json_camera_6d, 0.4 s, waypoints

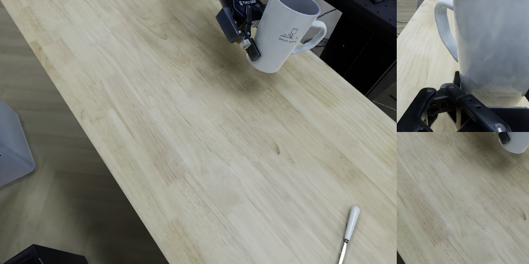R 133 -147 564, 44 89 -10, -77 32 -55, 73. Camera 535, 0 -45 -89
{"arm": {"position": [0.133, -0.147, 0.564], "rotation": [0.460, -0.316, -0.830, -0.773, 0.318, -0.549], "gripper": 0.073}}

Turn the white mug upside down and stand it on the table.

{"arm": {"position": [0.136, -0.126, 0.502], "rotation": [0.857, -0.476, -0.196, -0.244, -0.040, -0.969], "gripper": 0.033}}
